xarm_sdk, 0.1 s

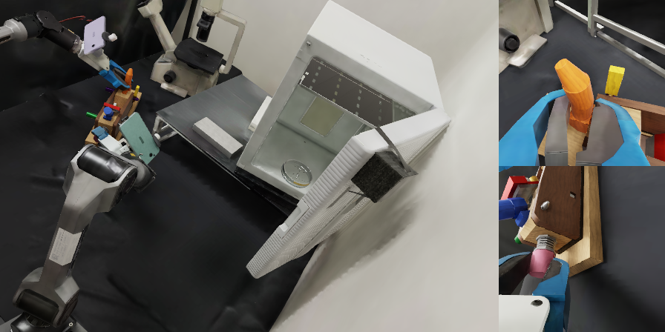R 430 55 64, 44 79 -43, 27 -58 -77, 26. L 662 174 102, 63 -59 -50, -70 -72 -3, 21. Camera -174 -509 867, 74 13 -66, 47 -80 37
right.set_servo_cartesian([429.7, 54.8, 64.0, -119.3, -27.9, -14.7])
right.set_gripper_position(149)
left.set_servo_cartesian([662.4, 173.6, 102.1, -176.0, -59.7, -47.6])
left.set_gripper_position(123)

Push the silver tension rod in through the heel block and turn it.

right.set_servo_cartesian([428.9, 55.9, 63.7, -119.7, -28.3, -14.5])
right.set_gripper_position(241)
left.set_gripper_position(31)
